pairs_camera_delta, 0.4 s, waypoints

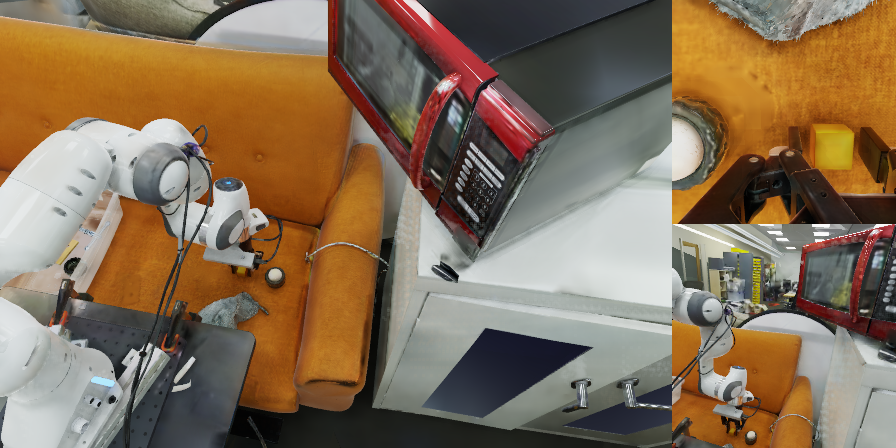R -279 139 1407, -5 69 72, -98 -17 10, 46. Camera 1339, 0 -52 -85

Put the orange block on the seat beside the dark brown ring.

position x=+0 y=-54 z=-87 rotation rx=-0.1 ry=-0.1 rz=-0.1 grip=-1
